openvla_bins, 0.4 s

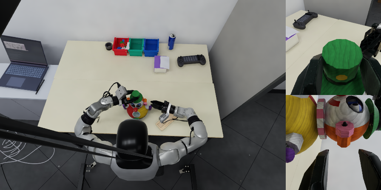R 56 50 970, -94 -28 18, -2 -48 -88, 35. L -41 -1 907, 88 -26 40, 43 80 -42, 40. Camera 1058, -2 -47 -88

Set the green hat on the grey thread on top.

114 123 130 129 127 127 107 128 128 128 128 128 128 0
